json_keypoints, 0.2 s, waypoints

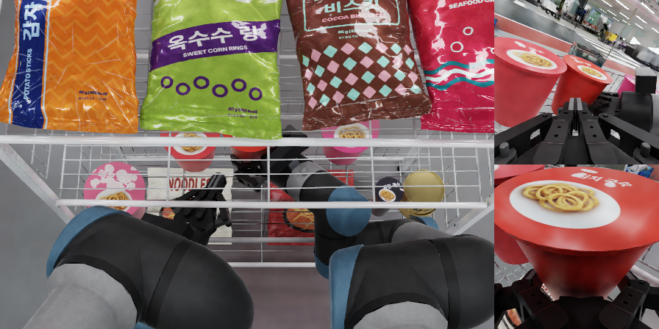R 676 69 -510, 64 57 -52, 67 -74 1, 85. L 572 134 -435, 88 -43 -21, -32 -85 41, 1. Camera 206 85 770, 32 -1 -95, -2 -100 0
{"right": {"points": [599.3, 0.3, -447.7, 640.6, 107.6, -510.4, 710.7, 29.8, -509.7]}, "left": {"points": [467.2, 185.9, -409.7, 569.1, 124.9, -430.4, 575.9, 142.9, -439.1]}}

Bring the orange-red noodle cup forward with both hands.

{"right": {"points": [596.2, -1.0, -451.3, 640.9, 103.0, -513.1, 704.4, 32.7, -513.0]}, "left": {"points": [494.7, 182.5, -412.7, 596.7, 121.9, -433.6, 603.1, 138.9, -441.8]}}
